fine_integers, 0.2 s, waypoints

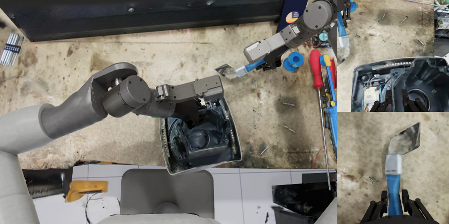R 505 -276 67, -6 31 -95, 88 47 10, 24. L 328 -98 163, 4 -68 -73, -98 -17 10, 16. Camera 163 -5 866, 23 0 -97, -1 -100 0
50460,-27587,6690,-14792,-25066,-3515,2357,32820,-9769,16259,19519,-15773,6691,1612

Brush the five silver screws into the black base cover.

49900,-29723,7186,-13830,-26148,-3248,0,29955,-15028,16246,18642,-16312,6152,0
